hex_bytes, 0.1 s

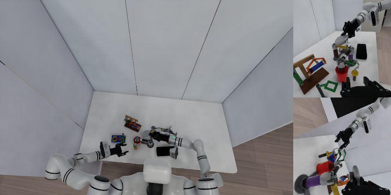R 18 1171 301, -92 26 29, -15 -93 35, 14. L -165 1229 219, 78 55 30, 32 7 -95, 44. Camera 1349, -1 89 46, 100 1 0

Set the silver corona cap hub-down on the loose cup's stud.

8557CC7B376F7747B8FFF7D281182A7F08117E14B5
